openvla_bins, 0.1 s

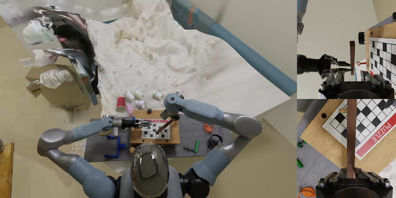R 170 138 1142, 14 40 91, -66 -65 39, 18. L 13 165 1118, 100 -1 6, -5 53 85, 38. Camera 1296, -2 -56 -83

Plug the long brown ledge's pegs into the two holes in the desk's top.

118 128 126 130 132 135 0 128 128 128 128 128 128 94
